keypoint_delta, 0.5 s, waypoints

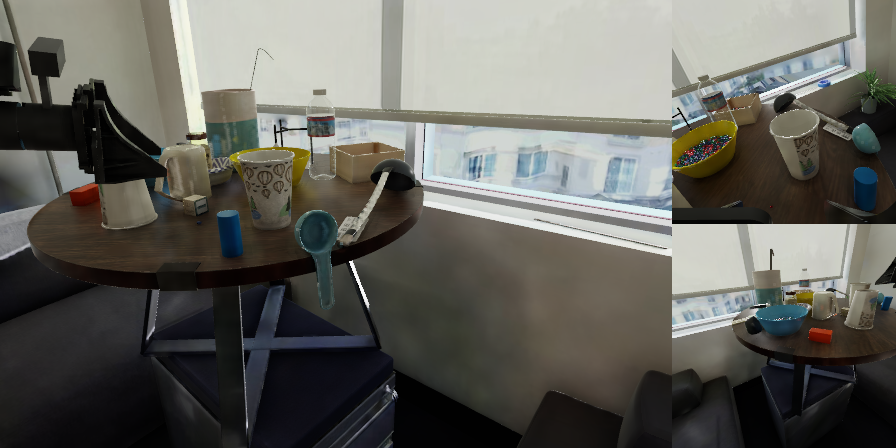R -263 119 565, 88 13 46, 43 21 -88, 74. Camera 240, -1 37 93, 100 3 0

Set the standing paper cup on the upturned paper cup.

R614587578532548456499500440
